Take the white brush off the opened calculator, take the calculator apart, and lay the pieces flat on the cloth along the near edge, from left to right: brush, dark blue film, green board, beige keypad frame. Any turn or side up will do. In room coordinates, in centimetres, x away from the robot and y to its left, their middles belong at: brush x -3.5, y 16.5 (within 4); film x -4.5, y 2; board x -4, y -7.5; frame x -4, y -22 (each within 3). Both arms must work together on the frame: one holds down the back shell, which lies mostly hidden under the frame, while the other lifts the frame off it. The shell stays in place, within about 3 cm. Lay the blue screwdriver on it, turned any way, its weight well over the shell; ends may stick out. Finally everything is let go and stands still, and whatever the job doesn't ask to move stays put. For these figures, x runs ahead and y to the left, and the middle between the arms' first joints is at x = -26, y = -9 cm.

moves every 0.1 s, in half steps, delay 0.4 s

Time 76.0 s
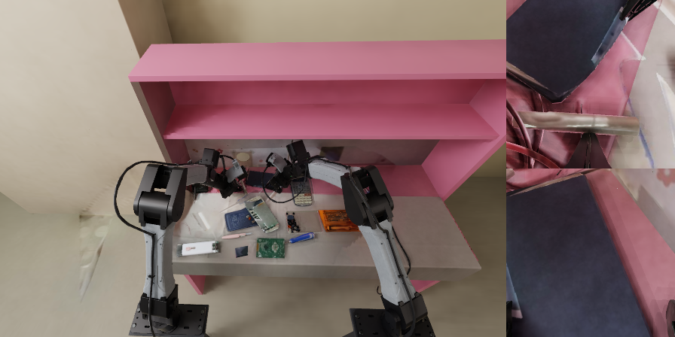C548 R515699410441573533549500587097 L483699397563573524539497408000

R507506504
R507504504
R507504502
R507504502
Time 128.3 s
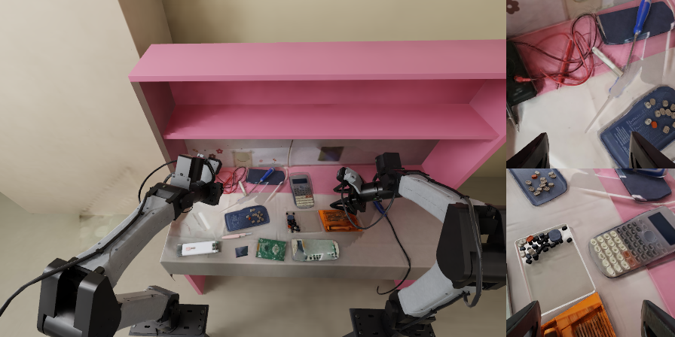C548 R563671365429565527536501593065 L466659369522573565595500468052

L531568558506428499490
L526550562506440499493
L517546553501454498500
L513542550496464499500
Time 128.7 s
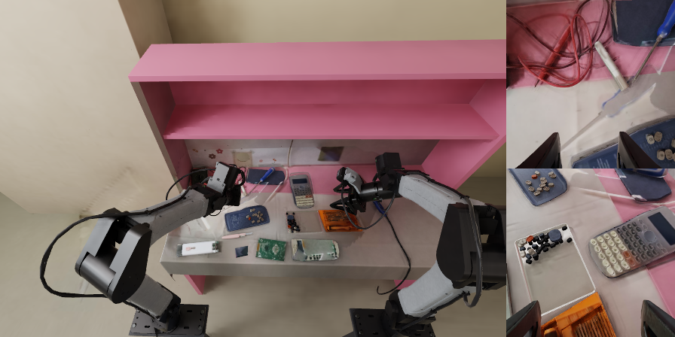C548 R563671365429565527536501593065 L475674375506576565600500490039

L512542549493472498500
L511542553491474498500
L509544551489476499500
L500540543491478498500
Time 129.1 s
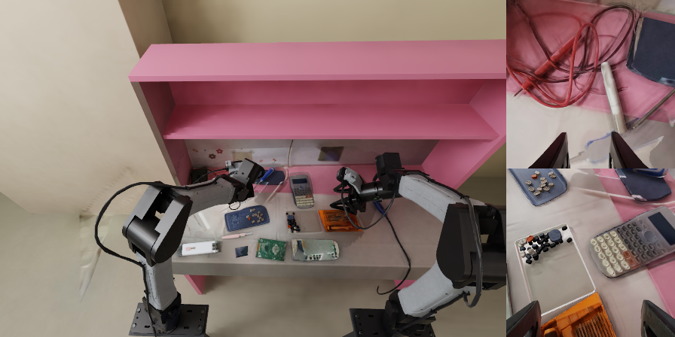C548 R563671365429565527536501593065 L480684387486576563598501522028

L496538532494482500500
L495532514494488501500
L497530503496492501500
L495530495497496503500
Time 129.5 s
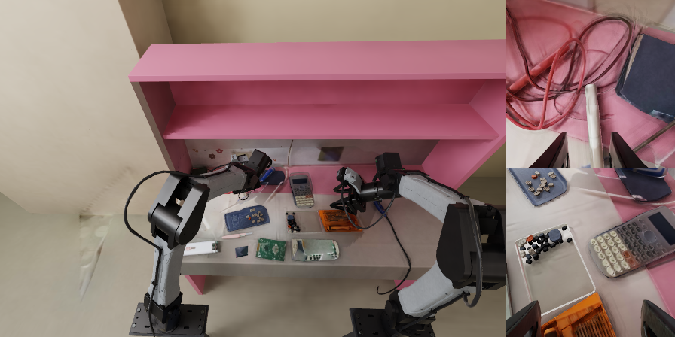C548 R563671365429565527536501593065 L484687396480579558595500532028

L494530493495496503500
L494530493495496503500
L495530495495496503500
L495526495495498503500
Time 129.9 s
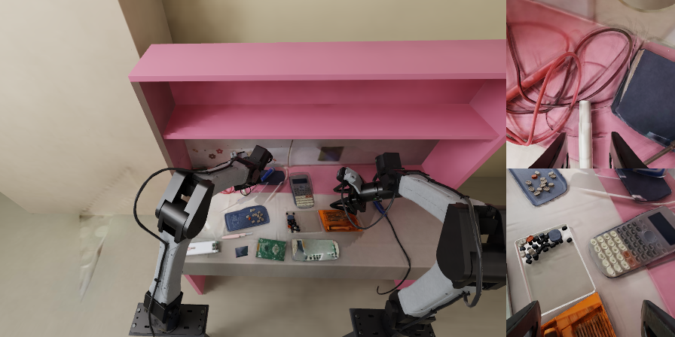C548 R563671365429565527536501593065 L484688400479580556593499537028

L495516495
L495506497
L496502499
L498502499
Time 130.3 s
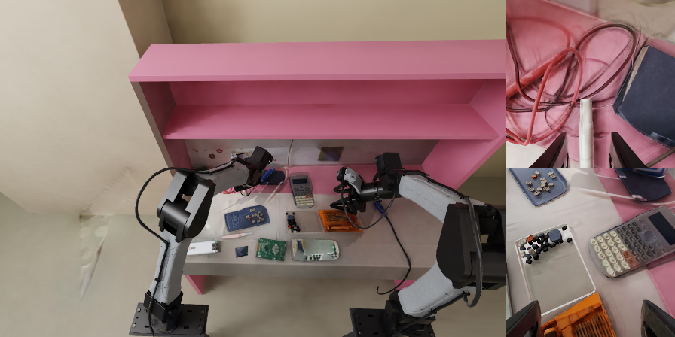C548 R563671365429565527536501593065 L484689399478580555593499537028

L498502499
hold
hold
hold
L499510496496500499495
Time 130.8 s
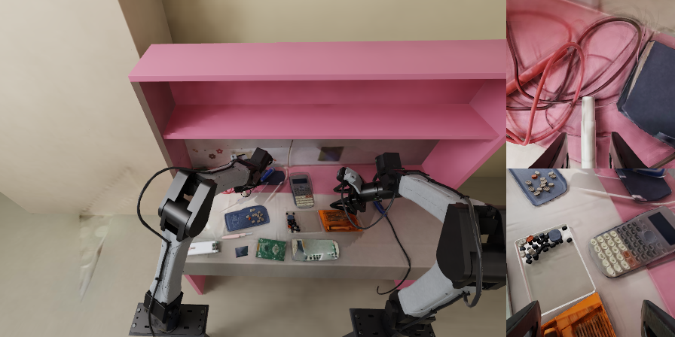C548 R563671365429565527536501593065 L484691399477581554593501538028

L499518496491500496495
L501524496488500495500
L508524498487500491500
L513520501491502490500
L515516502496502491500
L515516502498502492500
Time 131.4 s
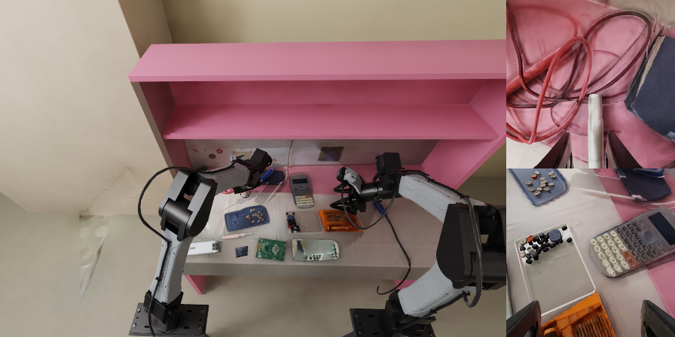C548 R563671365429565527536501593065 L482693398476582551592503538024

L514516505500502494500
L513516503500502494500
L510512500499502494500
L510508498499502494500
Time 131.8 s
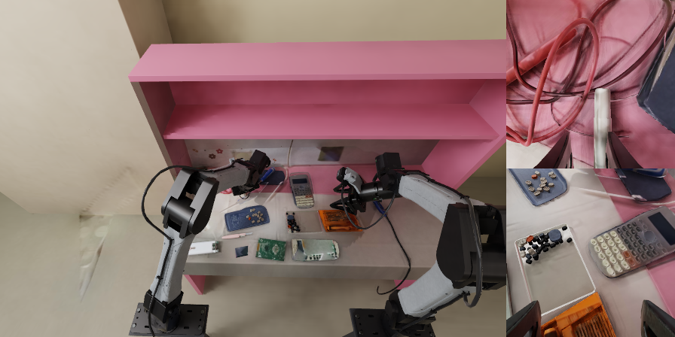C548 R563671365429565527536501593065 L482697397476585547592504539024

L510506498
L508506498499502494495
L508506498499502496495
L505506497497502497494
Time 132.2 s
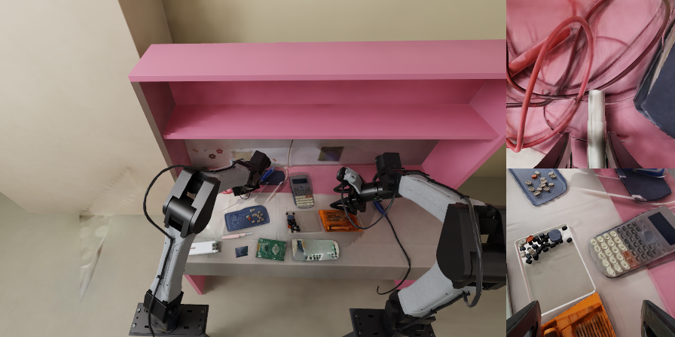C548 R563671365429565527536501593065 L482698398477585548592503539024

L503506495498502499494
L501504496498500499494
L499504496498500500494
L499504496500500500495
L499504496500500500495
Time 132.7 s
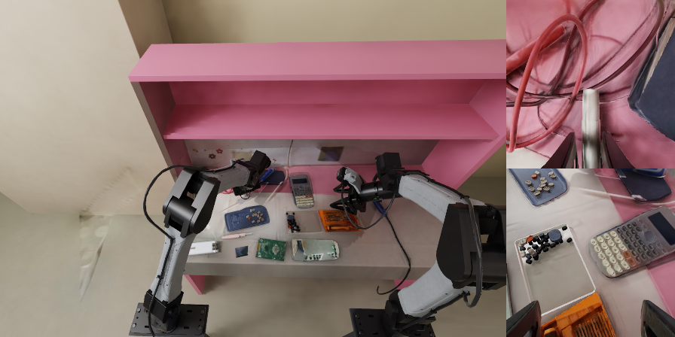C548 R563671365429565527536501593065 L483698398479585548592501538017

L497504497
L497504495
L497504495499500502507
L497504495
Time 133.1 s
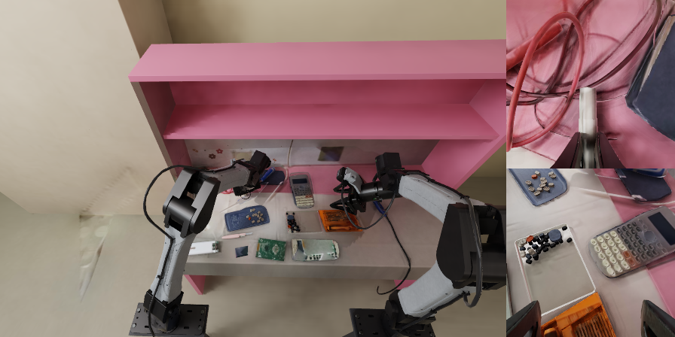C548 R563671365429565527536501593065 L484698398480585548592500538011

L497502497
L497502497
L497502497
L499502496
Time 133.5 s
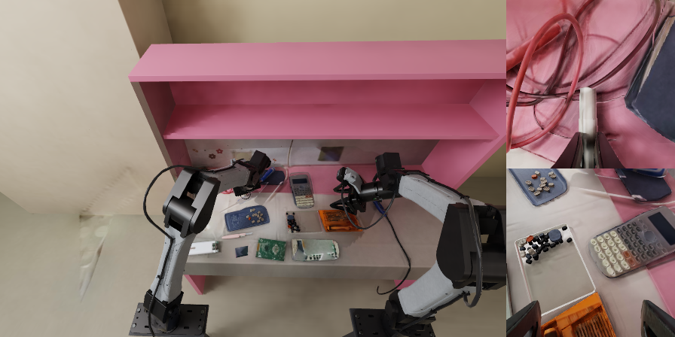C548 R563671365429565527536501593065 L484698399480585548592500538010

L499502496
L499502496
L499502496
hold
L499502502
L498500507
L501500512
L500500516
L503500520
L506500525
L511500528
L511502528
L511502526
L510502522
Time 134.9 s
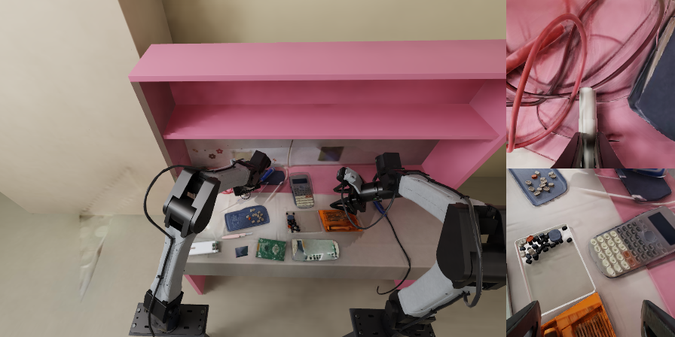C548 R563671365429565527536501593065 L483698398478585547592502539010

L509502520501502496514
L509502520
L509498520503502495496
L514494521502502493494
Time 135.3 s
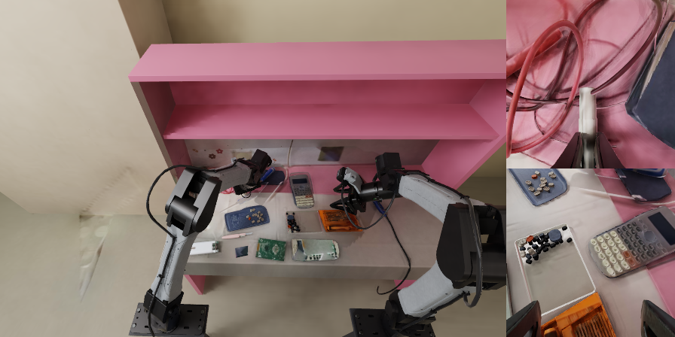C548 R563671365429565527536501593065 L483698400477585547592503539010

L511494518503502495500
L507494513
L504494507
L503494505
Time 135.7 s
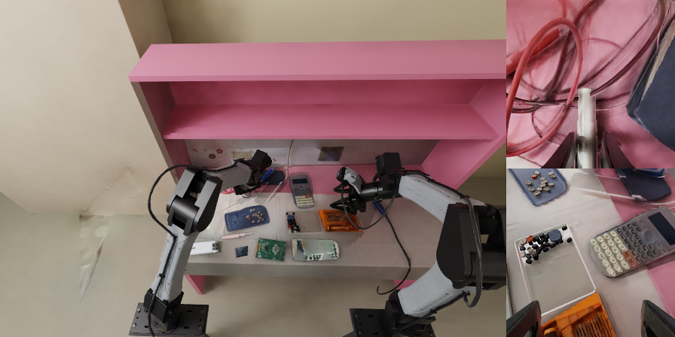C548 R563671365429565527536501593065 L484699400477586546592503539016

L503494505
L503494505
L503496503
L502496501
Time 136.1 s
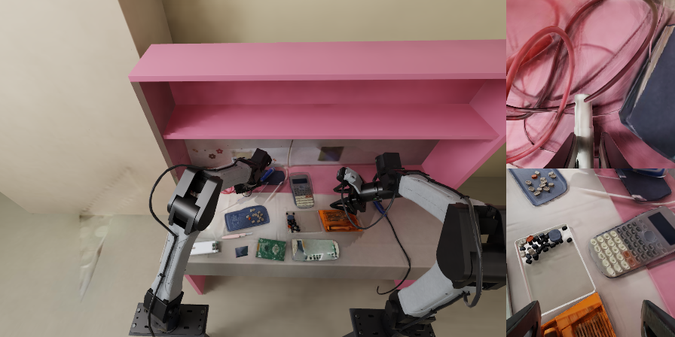C548 R563671365429565527536501593065 L484699401478586547592502539016

L500496502
L500496502
L500486502504500499500
L501478504
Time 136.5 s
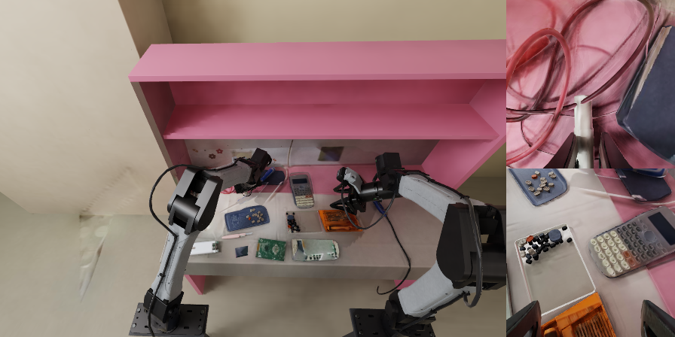C548 R563671365429565527536501593065 L485699402479586547592502538016

L501468504510500500500
L501458506515498501500
L499448504521498501500
L495440497526498504500
L490432494529498507500
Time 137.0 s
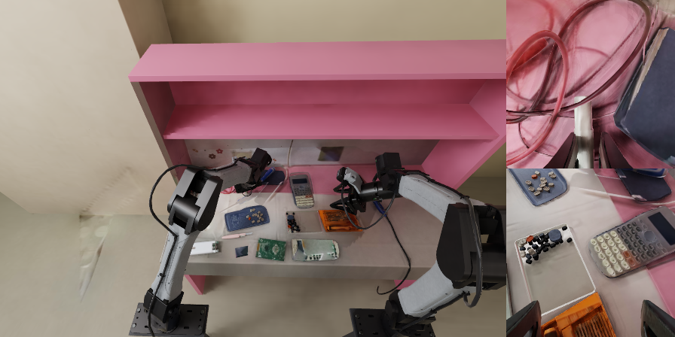C548 R563671365429565527536501593065 L485699402480586548592501538016

L494426491529498509500
L496432484525502510500
L494440475521504509500
L487448466513508511500
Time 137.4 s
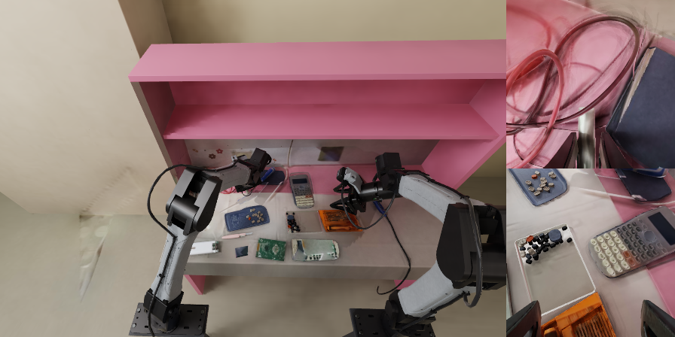C548 R563671365429565527536501593065 L485698404480582553592497539016

L486452458509510510500
L487454458509514510500
L489456455508514508500
L489458455506516509500
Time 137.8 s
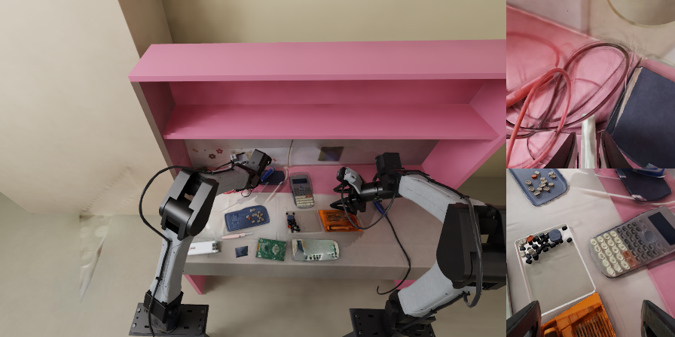C548 R563671365429565527536501593065 L484692404479574563592494538016

L489460455504516509500
L491460455504516509500
L491462457506516507500
L490460453503516505500
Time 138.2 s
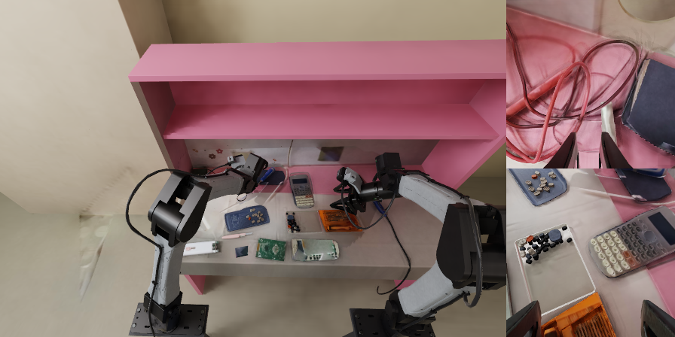C548 R563671365429565527536501593065 L481689399480572566595497532016

L489458449501518504500
L486448442500520502500
L480440437500522500500
L475436434498522499500
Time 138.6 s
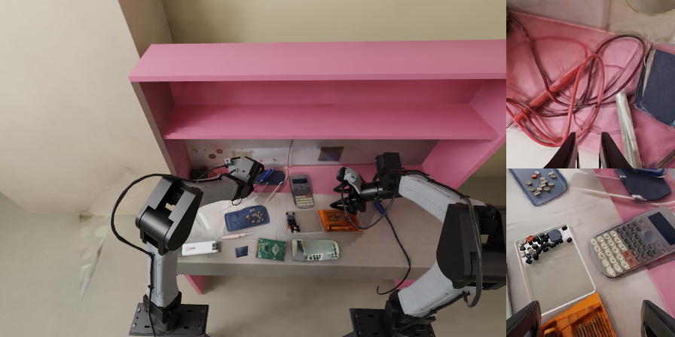C548 R563671365429565527536501593065 L478686394481571568596500526016

L472440431496524499500
L467446432496522499500
L465450433494522500500
L468454436494522500500
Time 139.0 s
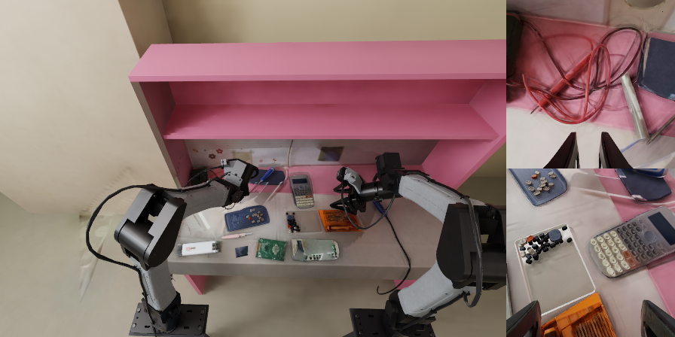C548 R563671365429565527536501593065 L475679387487571569599501517016

L472456437496522499500
L479468450498518499500
L486480458498514500500
L490496469496510501500
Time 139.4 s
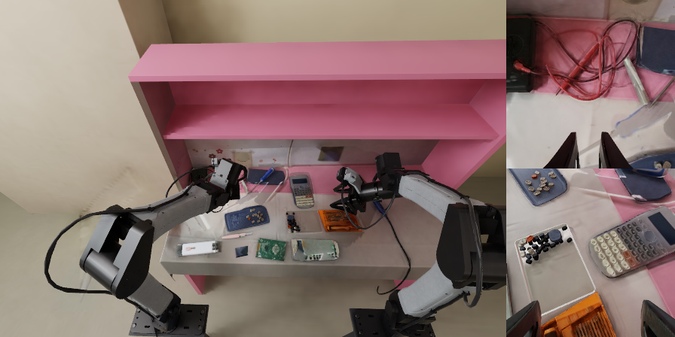C548 R563671365429565527536501593065 L470670378495573568600501507016

L492504475496506501500
L491504480
L491504482
L491504482
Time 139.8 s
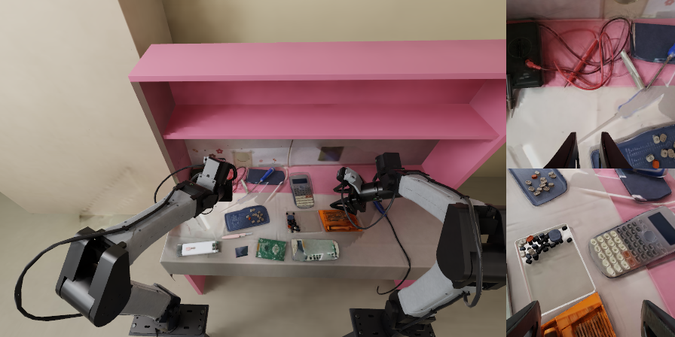C548 R563671365429565527536501593065 L468664372501573568600500499016

L491502482
L492500485
L496498493
L499502496
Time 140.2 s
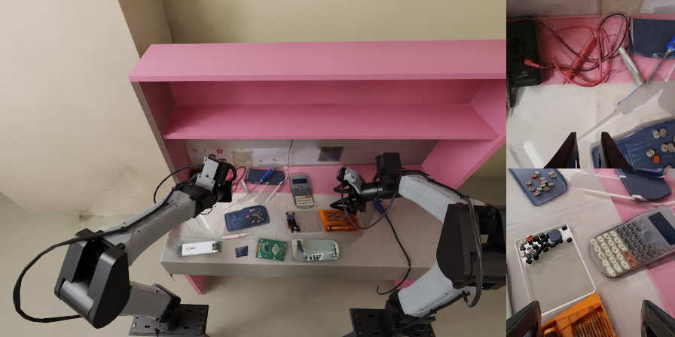C548 R563671365429565527536501593065 L468664372502574567600500497016

hold
hold
hold
hold
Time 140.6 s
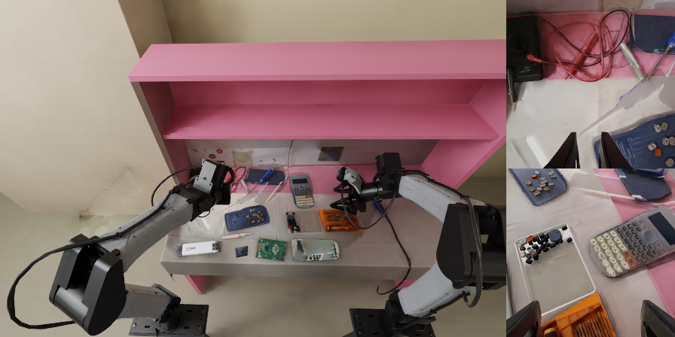C548 R563671365429565527536501593065 L467664370502574567600500497016

R494502500500500498500
R485504499499498496500
R464510497496496491495
R445516495494496485495
R420522495492494477494
R410528496491496471494
R403532499490496467494
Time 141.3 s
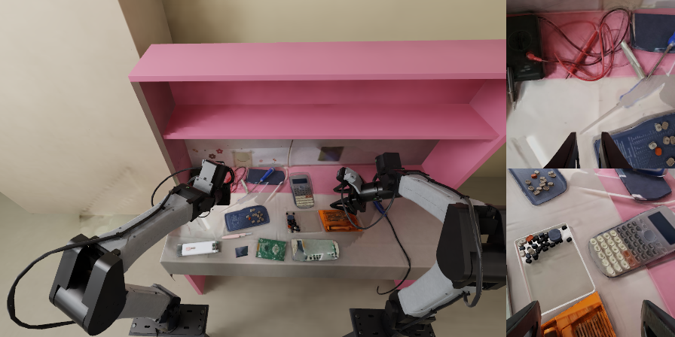C548 R563671365429565527536501593064 L467664370502574567600500497016

R400538504489498464494
R402548504486500462494
R403550501486502460494
R405550501488502460494
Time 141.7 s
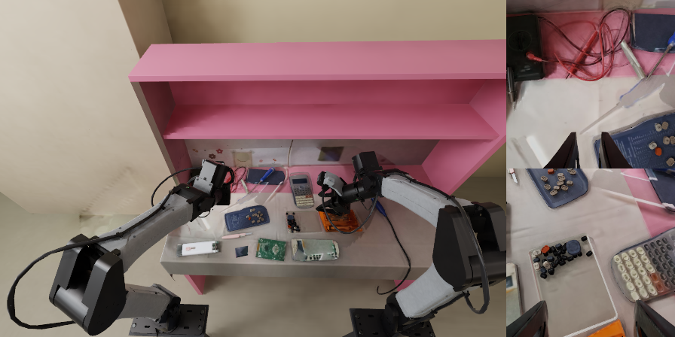C548 R549673362434573520528500596055 L467664370502574567600500497016

R406548503490500461494
R417548504494502467494
R428548508497504472494
R442548506497506480494
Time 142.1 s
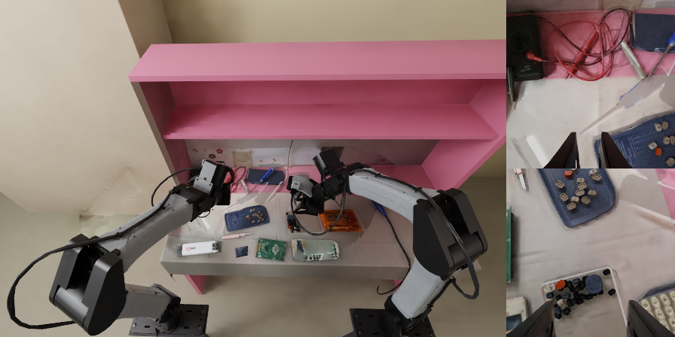C548 R533677361445583512522500598047 L467664370502574567600500497016

R446548505499506486494
R451548502498506490494
R451550502500506492494
R457544502501504496494
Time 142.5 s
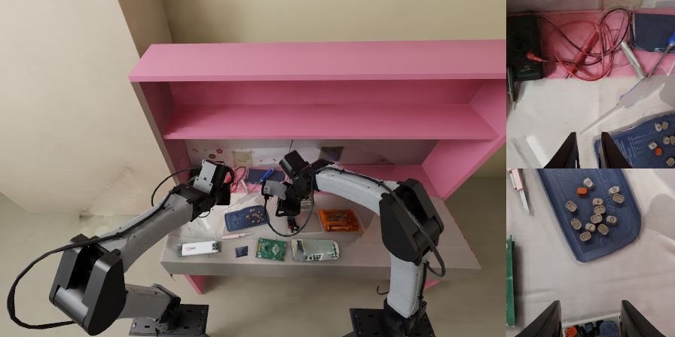C548 R516683360459591506518501598037 L467664370502574567600500497016

R466538502501504496494
R478530501499504496494
R484522504
R488518503
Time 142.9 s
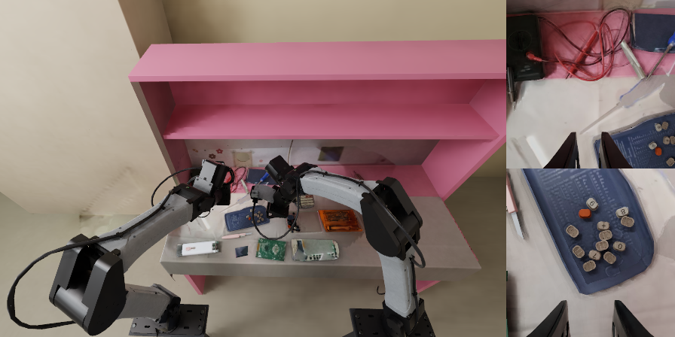C548 R508688361462592506518501598028 L467664370502574567600500497016

R488518503
R490520500
R490520500
R493518498
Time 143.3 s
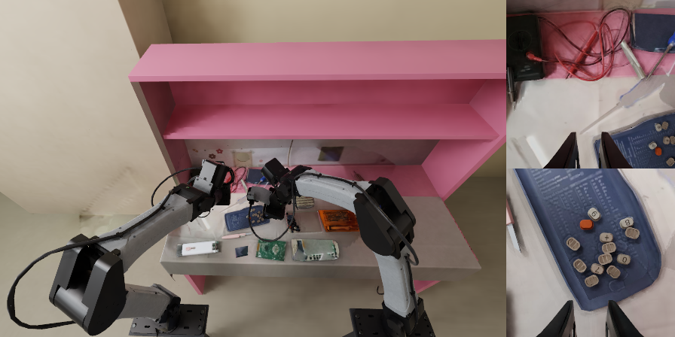C548 R506690361463593506519502598022 L467664370502574567600500497016

R494510501
R497502503
hold
hold
